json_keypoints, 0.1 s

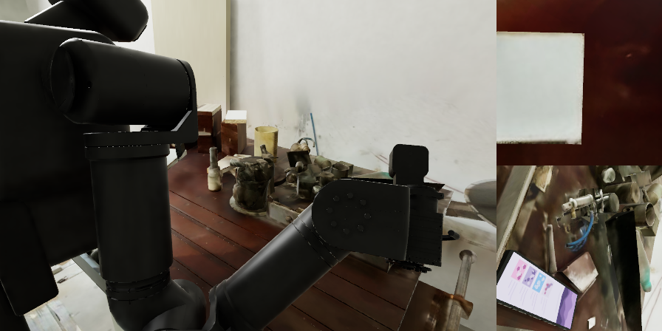R 380 -447 121, 75 30 -58, 38 -92 1, 95. L 427 362 51, 19 10 -98, 48 -88 0, 86. Camera -168 -558 478, 70 60 -39, 65 -76 0
{"right": {"points": [289.8, -483.8, 191.2, 358.4, -394.4, 120.6, 402.1, -500.4, 122.0]}, "left": {"points": [403.7, 349.8, 168.6, 451.9, 315.7, 51.5, 401.2, 408.8, 51.5]}}

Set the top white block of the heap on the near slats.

{"left": {"points": [372.2, 371.5, 160.6, 416.2, 344.0, 43.4, 372.2, 422.8, 43.1]}}
